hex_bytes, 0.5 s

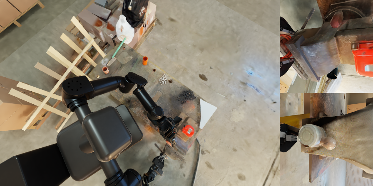R 207 1022 -286, 64 32 70, 74 -2 -67, 0. L 215 851 -169, 26 73 -63, 59 -64 -50, 47. Camera 1034, 0 98 22, 100 0 0

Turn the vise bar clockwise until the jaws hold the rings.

9595C477F7F97F17FFFFF8048007FF800800800F50
